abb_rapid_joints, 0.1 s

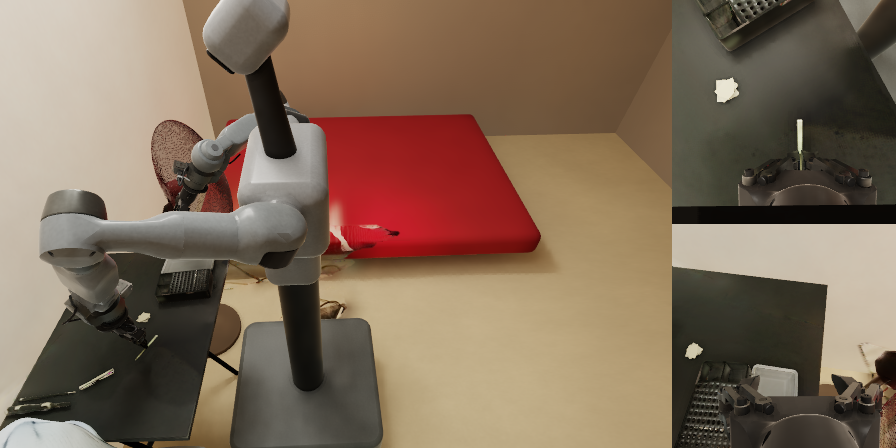R joints -40 20 -9 137 114 -34 66, 407 -200 167, 55 11 -83, 18 -98 -2, 89. L joints -54 -73 132 -95 -51 2 31, 423 181 57, -8 -10 -99, -90 44 3, 6. Camera -95 801 1113, -3 -72 -69, -100 4 0
T_ROB_R: MoveAbsJ [-40.3,20.2,-9.3,137.2,114.5,-34.3,65.7], vmax, fine, tool0;
T_ROB_R: g_MoveTo 89.4;
T_ROB_L: MoveAbsJ [-53.9,-72.7,132.0,-94.9,-50.6,2.0,31.2], vmax, fine, tool0;
T_ROB_L: g_MoveTo 5.6;

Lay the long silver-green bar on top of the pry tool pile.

T_ROB_L: MoveAbsJ [-49.5,-70.5,130.7,-80.8,-37.6,-13.0,39.1], vmax, fine, tool0;
T_ROB_L: g_MoveTo 0.7;
